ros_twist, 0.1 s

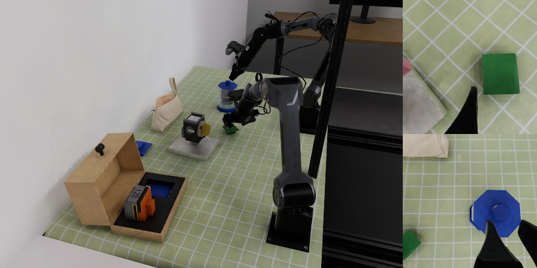R 327 -356 163, 50 -4 -86, -5 -100 2, 33. L 262 -134 55, 41 -44 -80, -73 -68 0, 68. Camera 0 1059 745, 27 -81 -52, -95 -32 0

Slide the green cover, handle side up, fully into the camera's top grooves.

right_twist: {linear: {x: 0.000, y: 0.000, z: 0.000}, angular: {x: 0.00, y: 0.00, z: 0.00}}
right_gripper: {position: 0.033}
left_twist: {linear: {x: 0.020, y: -0.027, z: -0.047}, angular: {x: 0.00, y: 0.00, z: 0.00}}
left_gripper: {position: 0.068}
